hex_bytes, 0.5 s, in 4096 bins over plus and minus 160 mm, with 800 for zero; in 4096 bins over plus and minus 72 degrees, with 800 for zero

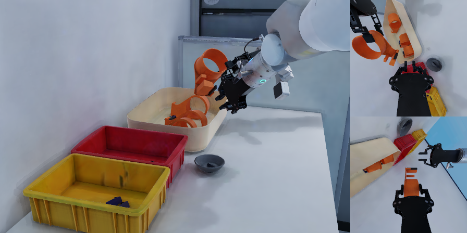R 141 235 1018, -83 18 -53, 32 -62 -71, 53. L 120 288 891, -36 65 67, 38 76 -53, 18. Camera 453, 0 35 94, 100 0 0

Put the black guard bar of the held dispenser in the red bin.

800800800800800800D2F8B5645769808810A20BA2
